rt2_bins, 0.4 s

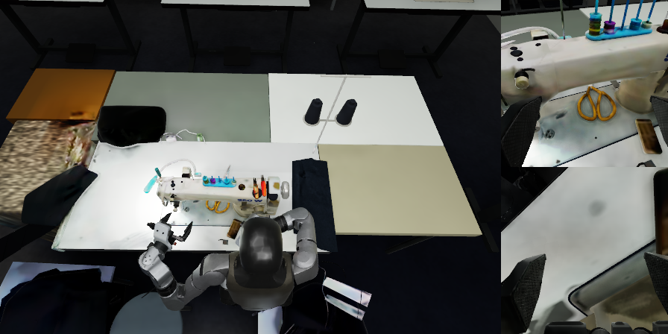R 168 23 48, 1 4 -100, 60 80 4, 78. L 161 284 260, 90 -35 -27, -35 -93 3, 82. Camera -112 42 1145, 49 0 -87, 2 -100 2

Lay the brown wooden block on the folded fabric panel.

0 131 147 128 124 128 144 5 128 128 128 128 128 128 0
